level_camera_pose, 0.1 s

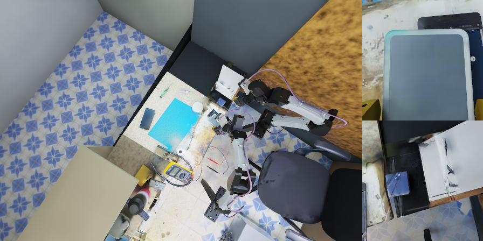R 357 927 320, -36 84 40, 71 -2 70, 92. L 248 1074 161, -38 82 42, 74 0 67, 70. Camera 1120, 0 99 17, 100 0 0
R589732330464584540571498570092 L562769290462582542574500567070

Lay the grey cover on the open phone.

R587728330459582539569500572093 L563768290457582537567502574056
